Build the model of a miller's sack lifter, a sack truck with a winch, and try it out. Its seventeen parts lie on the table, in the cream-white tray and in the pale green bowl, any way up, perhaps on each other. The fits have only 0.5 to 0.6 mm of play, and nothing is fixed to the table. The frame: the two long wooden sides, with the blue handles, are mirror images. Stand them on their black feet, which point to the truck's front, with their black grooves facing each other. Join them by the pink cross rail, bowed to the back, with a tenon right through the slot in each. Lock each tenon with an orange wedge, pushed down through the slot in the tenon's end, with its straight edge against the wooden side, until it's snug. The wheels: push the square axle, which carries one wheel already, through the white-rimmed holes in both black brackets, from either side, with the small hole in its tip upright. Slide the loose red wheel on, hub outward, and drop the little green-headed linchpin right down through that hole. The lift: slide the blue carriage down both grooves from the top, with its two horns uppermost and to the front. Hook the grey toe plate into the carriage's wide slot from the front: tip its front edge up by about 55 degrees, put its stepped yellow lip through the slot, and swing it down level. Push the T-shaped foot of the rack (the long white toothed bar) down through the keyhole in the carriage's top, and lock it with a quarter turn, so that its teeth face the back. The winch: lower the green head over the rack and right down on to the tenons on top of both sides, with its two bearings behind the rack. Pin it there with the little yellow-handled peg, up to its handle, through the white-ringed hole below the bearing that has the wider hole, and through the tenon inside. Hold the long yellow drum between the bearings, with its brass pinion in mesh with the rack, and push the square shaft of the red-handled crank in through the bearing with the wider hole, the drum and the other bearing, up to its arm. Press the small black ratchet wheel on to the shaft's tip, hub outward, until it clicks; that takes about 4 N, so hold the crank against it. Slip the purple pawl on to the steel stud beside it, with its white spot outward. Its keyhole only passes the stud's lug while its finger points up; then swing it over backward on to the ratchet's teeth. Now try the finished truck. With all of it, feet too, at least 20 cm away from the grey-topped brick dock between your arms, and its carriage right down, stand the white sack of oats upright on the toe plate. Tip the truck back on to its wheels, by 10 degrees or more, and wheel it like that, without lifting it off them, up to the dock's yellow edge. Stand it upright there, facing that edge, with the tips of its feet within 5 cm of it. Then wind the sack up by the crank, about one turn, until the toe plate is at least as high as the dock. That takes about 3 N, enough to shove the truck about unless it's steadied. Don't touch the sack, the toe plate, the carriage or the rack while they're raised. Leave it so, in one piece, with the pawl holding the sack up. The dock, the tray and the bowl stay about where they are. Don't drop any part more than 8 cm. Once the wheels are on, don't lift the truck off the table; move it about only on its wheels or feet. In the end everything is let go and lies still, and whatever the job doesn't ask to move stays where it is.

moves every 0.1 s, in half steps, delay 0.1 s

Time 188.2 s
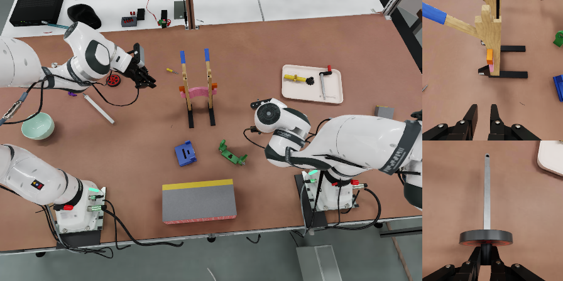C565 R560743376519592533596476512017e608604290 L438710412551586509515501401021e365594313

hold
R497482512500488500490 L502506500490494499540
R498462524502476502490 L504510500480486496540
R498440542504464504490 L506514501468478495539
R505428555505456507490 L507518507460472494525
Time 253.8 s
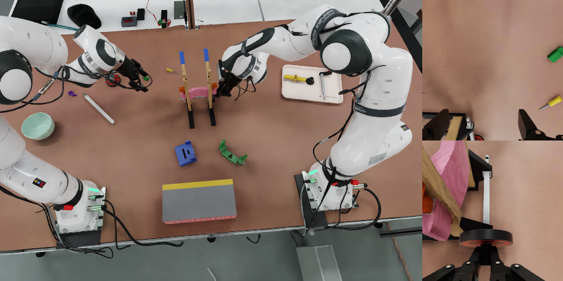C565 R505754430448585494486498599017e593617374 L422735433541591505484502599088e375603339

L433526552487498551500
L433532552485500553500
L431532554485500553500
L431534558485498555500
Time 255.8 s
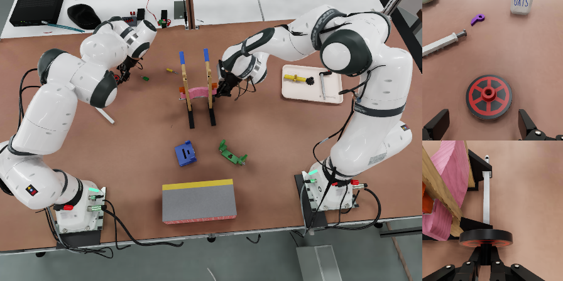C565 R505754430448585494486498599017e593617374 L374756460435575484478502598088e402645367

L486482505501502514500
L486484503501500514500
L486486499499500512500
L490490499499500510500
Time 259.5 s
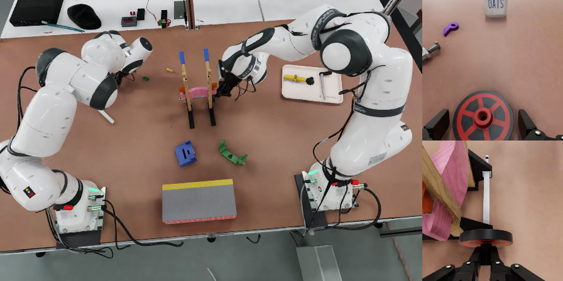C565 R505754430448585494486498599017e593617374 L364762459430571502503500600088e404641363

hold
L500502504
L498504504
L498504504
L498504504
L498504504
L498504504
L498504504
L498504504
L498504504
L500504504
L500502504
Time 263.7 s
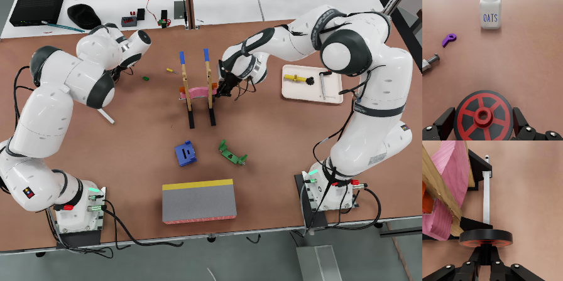C565 R505754430448585494486498599017e593617374 L364753462429571504503498600076e404637361

L500486476
L502488482
L501490488
L499496494
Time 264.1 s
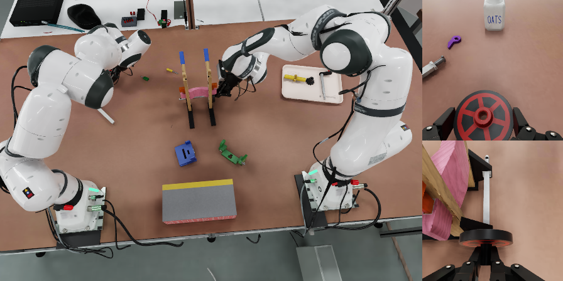C565 R505754430448585494486498599017e593617374 L365752460429571502503500600076e403635360

L498500500
L498502504
L499504506
L501504506
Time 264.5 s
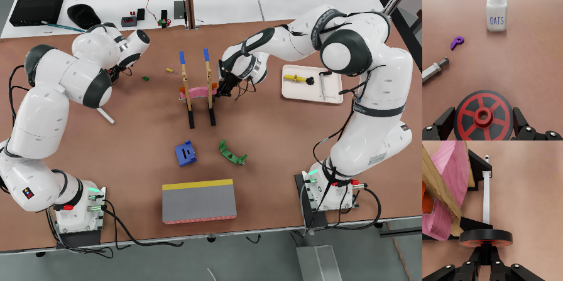C565 R505754430448585494486498599017e593617374 L364751459430571502503500600076e403634360

L501504506
L501504506
L501504506
L501504506
L501504506
L501504506
L501504506
L501504506
L501504506
L501502506
L500502504
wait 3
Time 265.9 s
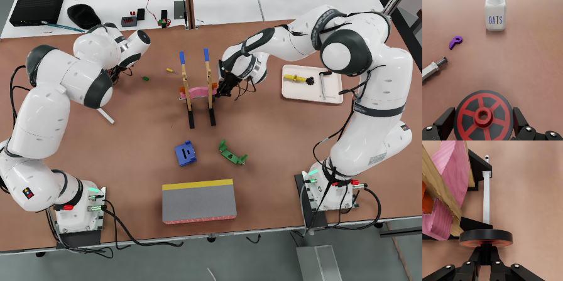C565 R505754430448585494486498599017e593617374 L365752459429571502504500600076e403634360

hold
L517488491499496490490
L536478483496492480490
L559468467493486465490
L581460449488482453490
L592454436485480444490
L599452427485480440490
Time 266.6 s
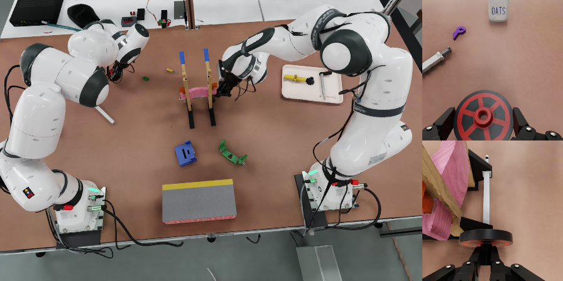C565 R505754430448585494486498599017e593617374 L371749458438578499499501600076e401631359

L600456419483480440490
L600462413483480440490
L603468409483480440490
L605472409483480440490
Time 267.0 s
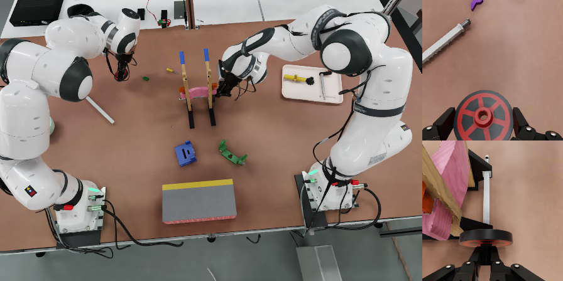C565 R505754430448585494486498599017e593617374 L385743452460591490491507599076e394622356

L607476409483480442490
L606476411485482442490
L608476411485482442490
L608478413485482440490
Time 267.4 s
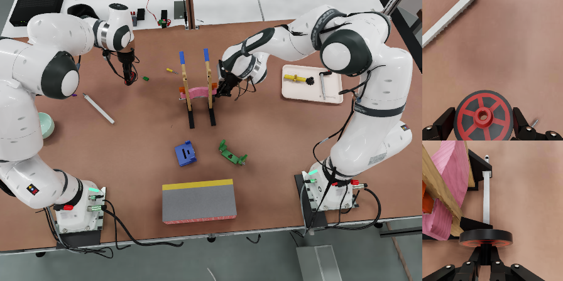C565 R505754430448585494486498599017e593617374 L399742443485597482485515598076e389616353

L608480417487482441490
L607482421487482443490
L607486425489482443490
L609490427489482443490
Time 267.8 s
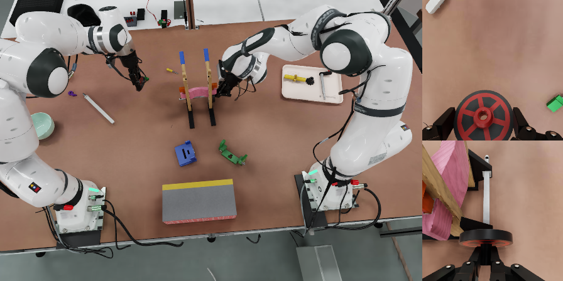C565 R505754430448585494486498599017e593617374 L413741435512596476482526595076e385613351

L608496433489480443490
L606498437491480443490
L604506443491480445490
L603512449491480445490
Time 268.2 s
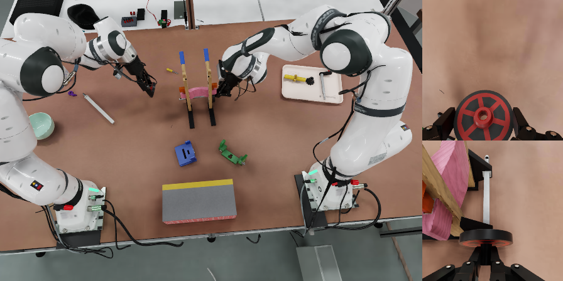C565 R505754430448585494486498599017e593617374 L428744427539588473482536592076e383613352

L600524459491480447490
L599536471491480447490
L590544482490482451490
L583548491490482453490
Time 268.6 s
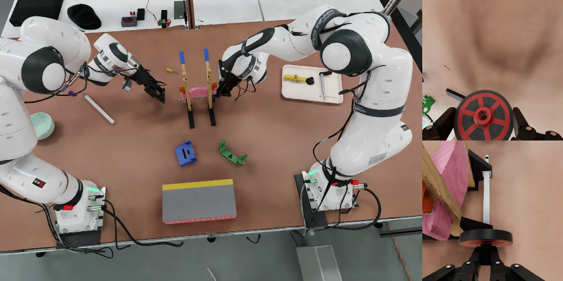C565 R505754430448585494486498599017e593617374 L442749421562574474485544588076e382616355

L578534501493486465490
L577518511494490475490
L500500500500500500490
L500500500
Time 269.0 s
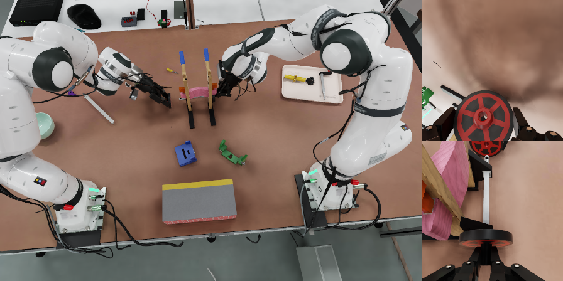C565 R505754430448585494486498599017e593617374 L447755420570566474486548587076e383621361

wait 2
L504494498
L506486499500500498490
L516486499498498496490
L528488501499498492490
L536488501499496490490
L542488502497496488490
L544488502497494486490
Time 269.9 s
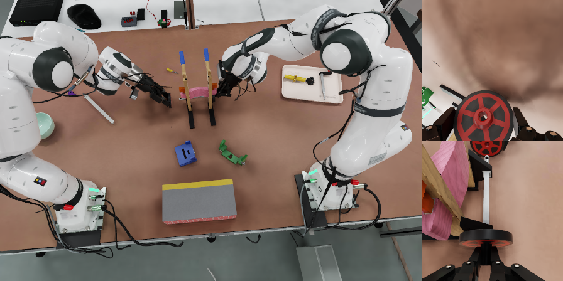C565 R505754430448585494486498599017e593617374 L448755420571566474487548587076e383621361

L544488504497492486490
L544488504497492484490
L542488504497494484490
L540488504499494484490
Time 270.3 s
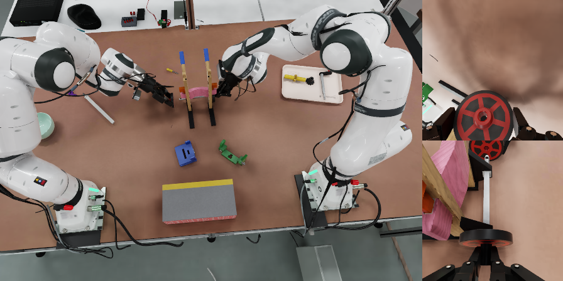C565 R505754430448585494486498599017e593617374 L451755420573564475487549586076e383622361

L532488503499494486490
L528488502499496488490
L524488502499496490490
L522488502499496490490
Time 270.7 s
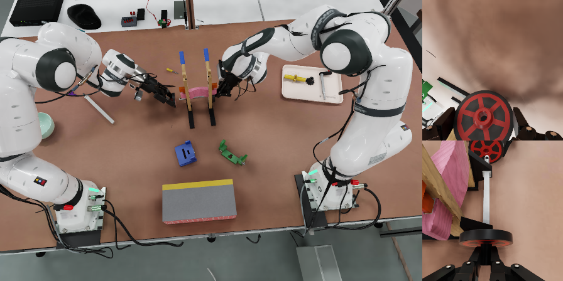C565 R505754430448585494486498599017e593617374 L453756421574563475487549586076e384623362

L522488502499496490490
L520488502499496490490
L518488502499496490490
L510490503499498494490
L504492502
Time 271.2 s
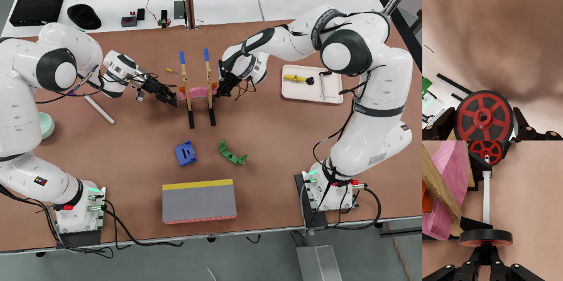C565 R505754430448585494486498599017e593617374 L455755421576561476487549586076e384623362

L500494502
L500496500
hold
hold
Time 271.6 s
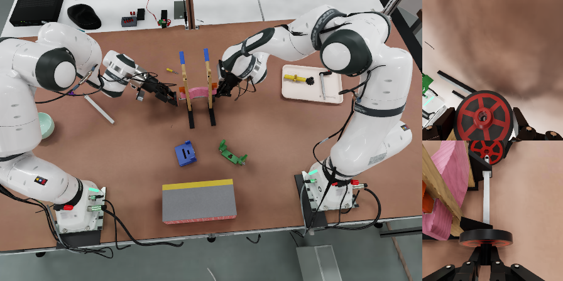C565 R505754430448585494486498599017e593617374 L456754421577559476488550586076e383623362

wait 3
L504502498
L508506501500500498490
L512508501
L514510503
L510510505
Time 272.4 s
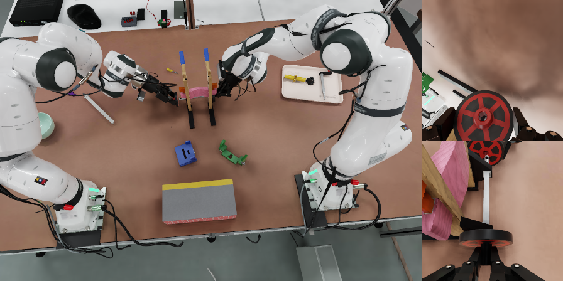C565 R505754430448585494486498599017e593617374 L457754421577559476488550586076e383624363

L506508505
L504506504
L502504504
L502504504
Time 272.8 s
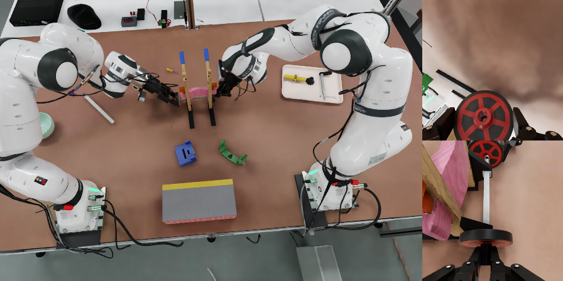C565 R505754430448585494486498599017e593617374 L458755421577558476488551586076e384624363

L502504504
L502504502
L502504502
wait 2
L502500500
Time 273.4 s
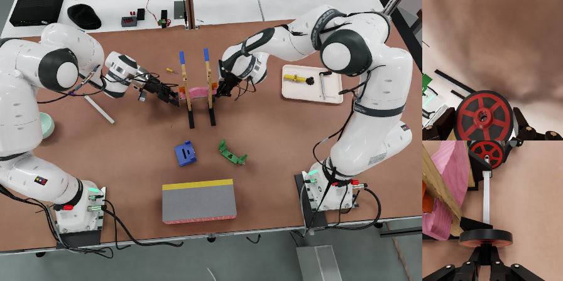C565 R505754430448585494486498599017e593617374 L458755421578558476489550586076e384625363

L504500500
L506500501
L506500501
L508502501
L508502501
L508504501
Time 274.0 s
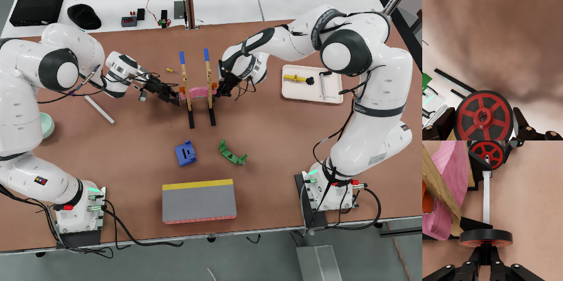C565 R505754430448585494486498599017e593617374 L458755422578558476489550586076e384625364

L508502501
L508502501
L506502501
L504502500
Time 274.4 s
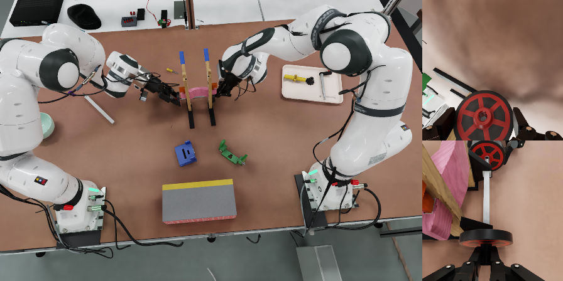C565 R505754430448585494486498599017e593617374 L459755422578558476489550586076e384625364

hold
hold
hold
hold
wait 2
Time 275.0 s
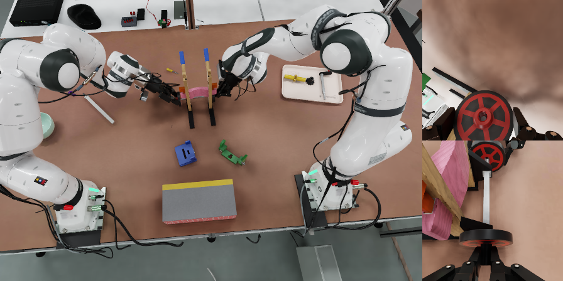C565 R505754430448585494486498599017e593617374 L460755422578558476489550586076e384626364

hold
hold
L502502500
L504500500
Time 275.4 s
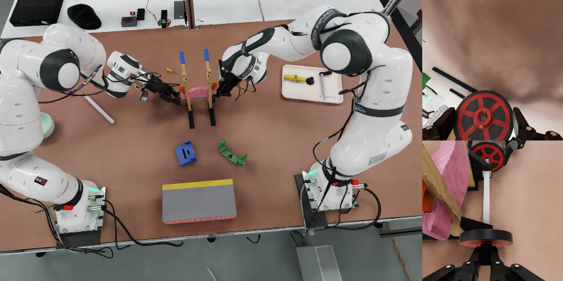C565 R505754430448585494486498599017e593617374 L460755422578558476489550586076e385626364

L510500501
L516500501
L516500501
L518500502
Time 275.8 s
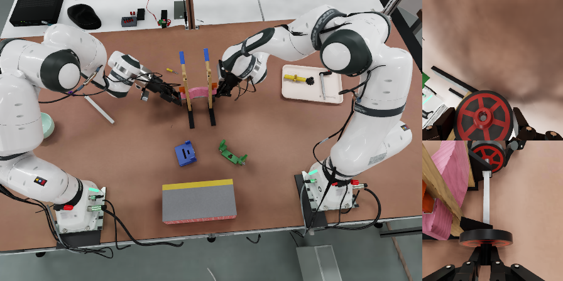C565 R505754430448585494486498599017e593617374 L461755422577559477488550586076e385626363

L518500502
L516500501
L518500502
L520500502
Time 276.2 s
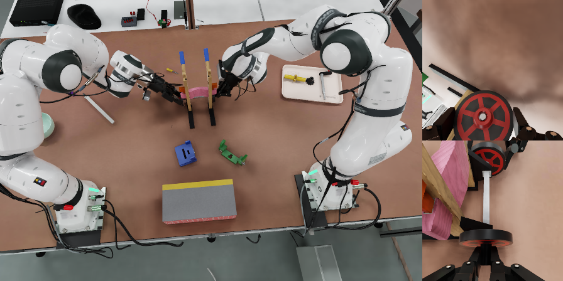C565 R505754430448585494486498599016e593617374 L463755422577559477488550586076e386626363

L522500502
L522500502
L522500502
L520500504
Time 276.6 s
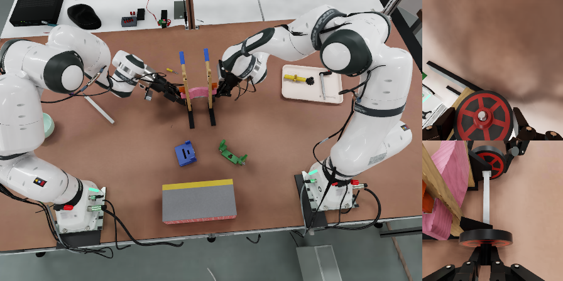C565 R505754430448585494486498599016e593617374 L465755423577559477488550586076e387627364

L516500501
L512500501
L512500501
L512500501
L510500501
L510500501
L510500501
L510500499
L508500499
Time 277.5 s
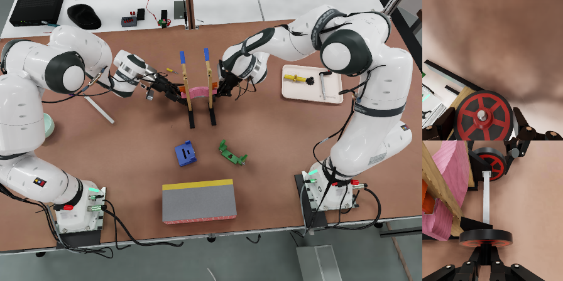C565 R505754431448585495486498599016e593617374 L467755423577559477488550586076e387627364

L508500499
L506500499
L502500498
R498500498 L502500498500500500514
R498500498 L502500498500500500512
R496500498 L502500498500500500512
R498500498 L502500500500500500505
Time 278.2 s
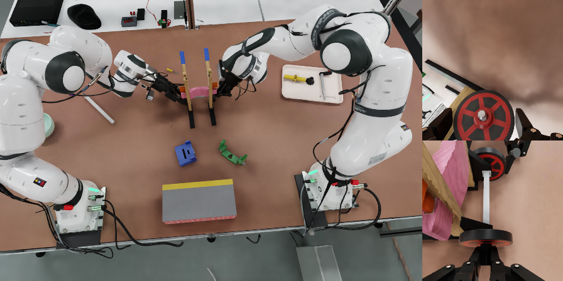C565 R505754431448585495486498599016e593617374 L467755423577559476488550586085e388627364

R498500498 L494502501
R496500498 L490502503
L490500503
R496500498 L492500501
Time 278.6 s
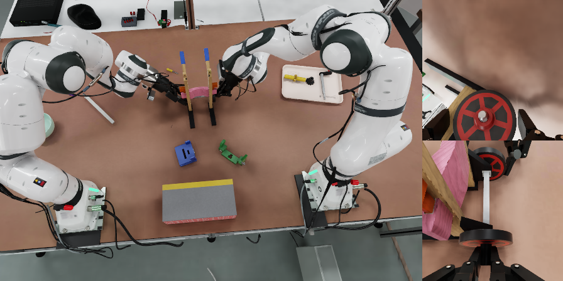C565 R505754431448585495486498599016e593617374 L468756423577559476488550586088e388628364

R496500498 L492498501
R496500498 L492498501
R496500498 L494498499
R496500498 L496498498
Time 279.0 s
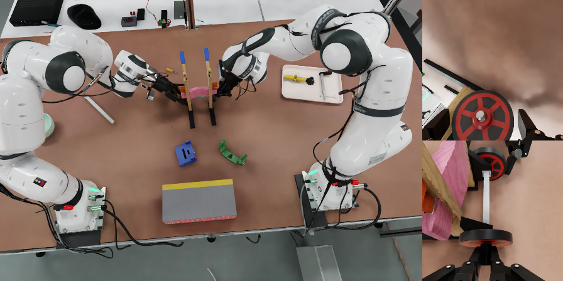C565 R505754431448585495486498599016e593617374 L467756423577559477488550586088e388628364

R496500498 L498498496
R496500498 L501498494
R496500498 L501498494
R496500498 L488488499
R496500498 L478480502
R496500498 L463468505
L451458508
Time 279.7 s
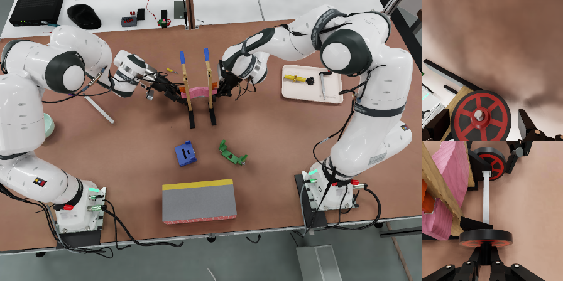C565 R505754431448585495486498599016e593617374 L466756424577559477487550586088e387627364

L445452507504506504500
L440450501505512512500
L440454499510520523500
L442456499513524533500
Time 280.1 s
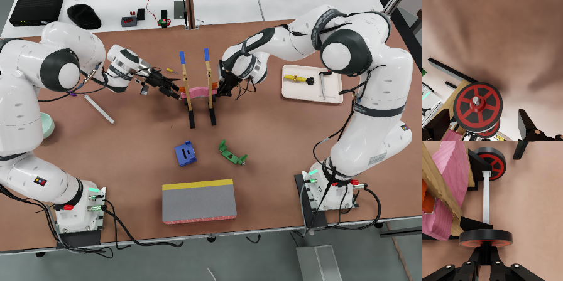C565 R505754431448585495486498599016e593617374 L459751428576561478488548587088e385625363

L446460503517528540461
L449466509520528542461
L454472520522528544463
L455476528524528544481
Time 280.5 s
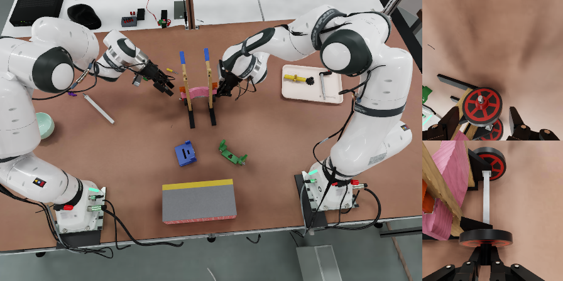C565 R505754431448585495486498599016e593617374 L451745429562574473493539592059e384620358

L455480536524528544500
L452482540526528545500
L452484544526528545500
L454486546526528545500
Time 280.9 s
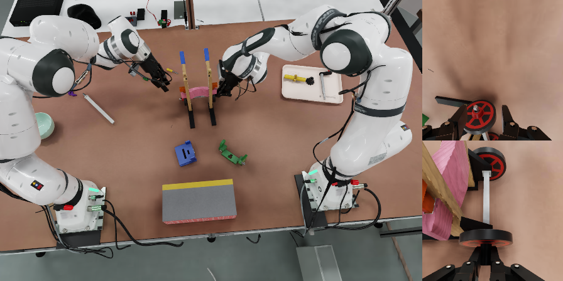C565 R505754431448585495486498599016e593617374 L444743433542587475500528596048e387618355

L454486546526526545500
L455486550526526545500
L455488550526528543500
L457490554526528543500
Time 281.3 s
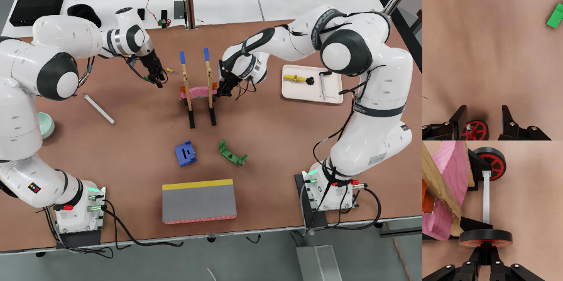C565 R505754431448585495486498599016e593617374 L437741439520596481509518598048e390617353

L457494556526528543500
L457500558528528545500
L458504563528528545500
L460508563528528545500
